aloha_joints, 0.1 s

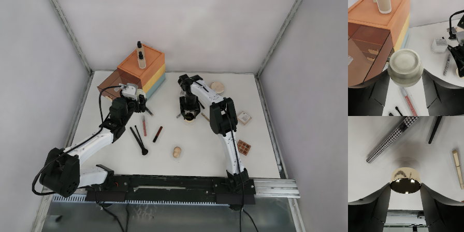R joints 28 136 118 -73 0 22, 374 -97 50, -1 0 -100, 10 -100 0, 54. L joints -24 69 36 23 -7 -2, 373 165 217, 95 -28 -16, -28 -96 2, 61. Camera -196 -7 989, 52 0 -86, 2 -100 1
[-0.412, 1.208, 0.633, 0.404, -0.123, -0.032, 0.71, 0.481, 2.375, 2.067, -1.269, 0.001, 0.379, 0.64]

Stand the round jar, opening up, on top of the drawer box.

[-0.278, 1.245, 0.780, 0.328, 0.095, 0.011, 0.23, 0.470, 2.371, 2.044, -1.242, 0.003, 0.401, 0.16]
